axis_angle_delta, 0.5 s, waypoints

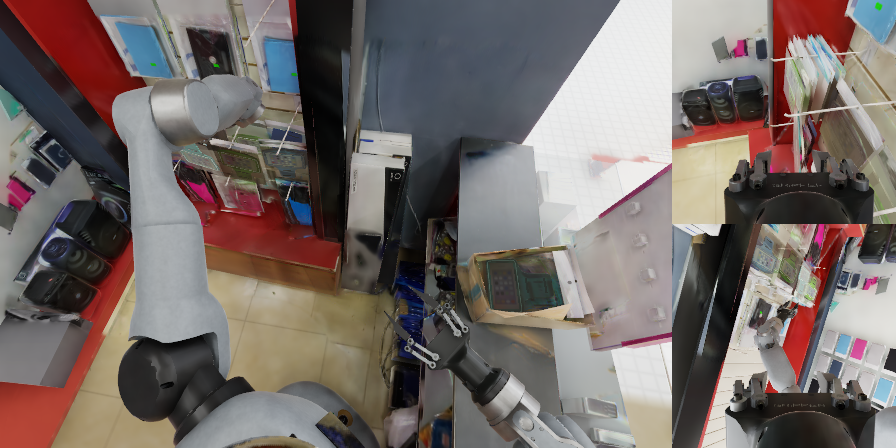R 308 58 280, 9 100 -3, -95 8 -29, 60. L 379 844 105, -21 68 -70, 94 34 6, 50. Camera 96 19 858, 38 34 -86, 67 -74 0

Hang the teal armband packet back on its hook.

done
